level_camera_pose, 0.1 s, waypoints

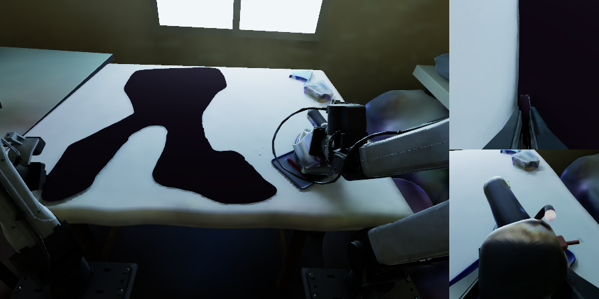R 281 421 553, 22 44 87, 97 -1 -24, 48. L -467 522 485, 0 78 63, 100 -2 2, 9. Camera 542, 2 64 77, 100 -2 0
R570605388522544587597499476048 L383630371500578563600498502009

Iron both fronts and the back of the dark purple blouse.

R570609386520553582598496478071 L383630371500577563600499501039
